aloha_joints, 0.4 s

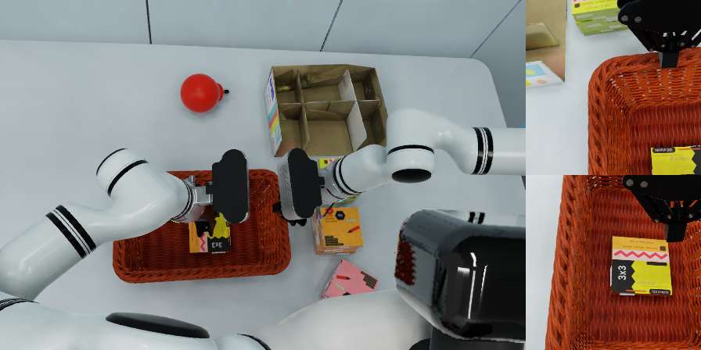R joints 62 100 -149 -87 57 55 -11, 285 26 111, 9 34 -94, 99 2 11, 0. L joints -17 -87 123 109 130 65 -136, 279 145 114, 20 -32 -93, -98 0 -21, 0. Camera 3 205 928, 39 -17 -91, -9 -98 15
[-0.305, -1.516, 2.152, 1.900, 2.268, 1.130, -2.372, 0.00, 1.083, 1.747, -2.607, -1.522, 0.997, 0.957, -0.188, 0.00]

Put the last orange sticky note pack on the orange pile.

[-0.154, -1.489, 2.191, 1.648, 2.171, 0.865, -2.076, 0.00, 1.147, 2.047, -2.647, -1.118, 0.969, 0.820, -0.274, 0.00]
